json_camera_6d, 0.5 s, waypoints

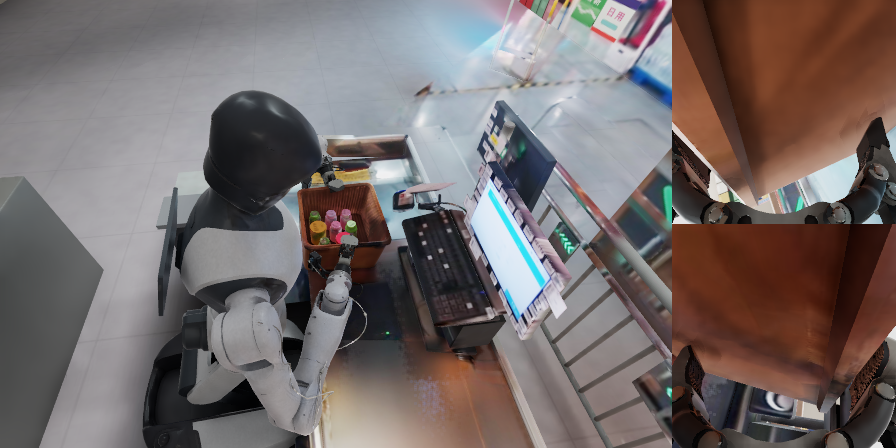R 43 85 1269, 18 -60 78, 12 -77 -63, 121. L 2 -99 1435, 32 91 -28, -15 34 93, 121. Camera 1138, 0 -66 -75
{"right": {"position": [0.043, 0.085, 1.269], "rotation": [-0.976, -0.208, 0.068, 0.120, -0.769, -0.628], "gripper": 0.121}, "left": {"position": [0.002, -0.099, 1.435], "rotation": [-0.936, 0.253, -0.246, -0.153, 0.338, 0.929], "gripper": 0.121}}

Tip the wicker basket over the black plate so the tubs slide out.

{"right": {"position": [0.039, 0.084, 1.272], "rotation": [-0.977, -0.205, 0.063, 0.120, -0.767, -0.630], "gripper": 0.121}, "left": {"position": [0.003, -0.092, 1.432], "rotation": [-0.937, 0.248, -0.245, -0.150, 0.348, 0.925], "gripper": 0.121}}
